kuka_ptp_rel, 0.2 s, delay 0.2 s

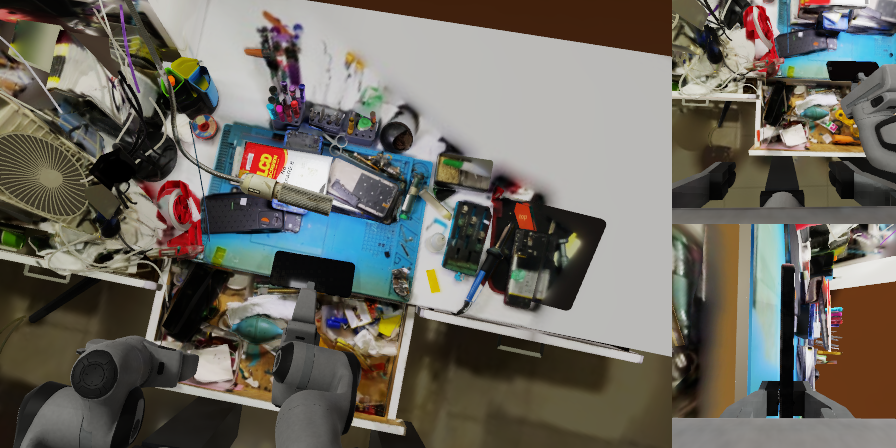R joints 55 40 -11 -123 -126 129 125, 494 26 48, 93 -2 -37, 37 -2 93, 10. L joints 0 -39 0 -160 -1 121 45, 327 301 315, 0 -1 -100, -1 -100 1, 78. Camera 508 -32 1522, 10 1 -99, 15 -99 0

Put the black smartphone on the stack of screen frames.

R: PTP_REL {A1 -1.03, A2 -3.16, A3 -1.38, A4 -1.92, A5 -1.73, A6 1.70, A7 -0.48}
R: GRIP(3.7)
